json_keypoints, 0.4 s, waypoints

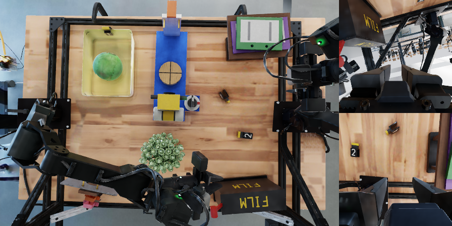R 100 -355 188, 0 14 -99, 100 3 0, 42. L -194 -140 201, 1 -94 -35, 97 -8 23, 16. Camera -14 -5 737, 3 2 -100, 2 -100 -2
{"right": {"points": [100.0, -372.2, 307.0, 68.9, -355.7, 188.2, 131.0, -354.0, 188.4]}, "left": {"points": [-194.8, -28.0, 243.1, -176.5, -141.8, 204.9, -211.6, -138.9, 196.5]}}

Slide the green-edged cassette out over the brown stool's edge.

{"right": {"points": [140.9, -385.0, 308.0, 109.3, -371.7, 188.8, 172.0, -369.6, 188.9]}, "left": {"points": [-157.5, -37.2, 242.6, -133.2, -151.2, 208.6, -167.8, -149.0, 196.2]}}
